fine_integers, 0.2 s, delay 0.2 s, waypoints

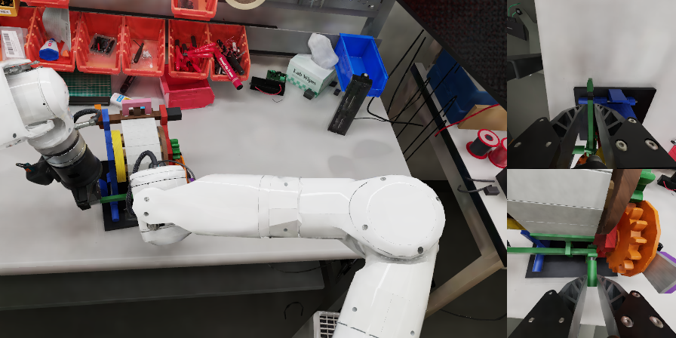R 447 27 71, 50 3 -86, 27 -96 13, 13. L 460 161 76, 6 -24 -97, 96 28 -2, 13. Camera -15 -8 858, 60 -15 -79, 0 -98 18
44670,2686,7105,29484,4517,8009,1346,46021,16127,7629,17563,23577,-2400,1334

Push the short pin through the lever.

45305,2855,7089,29438,4474,8049,0,46008,16142,7621,17691,23517,-2360,1220
